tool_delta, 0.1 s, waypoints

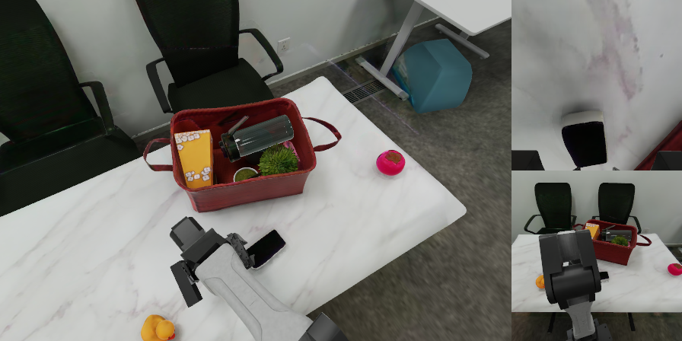R -18 689 179, 17 96 25, -51 -13 85, 32. Camera 775, 0 86 51, 100 0 0

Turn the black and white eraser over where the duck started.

R498493504510490493542
